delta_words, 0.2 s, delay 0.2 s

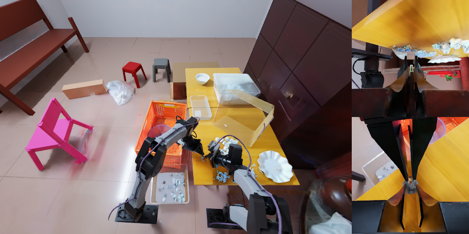R 164 800 330, -72 45 53, 61 3 79, 15. L 138 782 346, 44 86 -25, 55 -4 84, 6. Camera 1371, -1 78 63, 100 1 0

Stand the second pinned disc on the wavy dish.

R right 0 close 15 L right 3 down 6 near 3 tipaway 0 close 6
